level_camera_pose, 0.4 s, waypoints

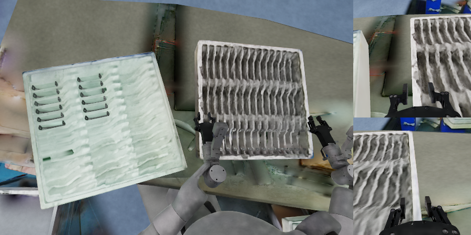R 756 783 119, -2 42 91, 100 0 2, 35. L 233 786 123, 0 42 91, 100 0 1, 37. Camera 914, 14 98 14, 99 -15 0
R689696280498542591600500502035 L558696281500542591600500501037

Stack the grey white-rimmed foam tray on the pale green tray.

R690706280498541591600500502034 L557706281500542591600501500037
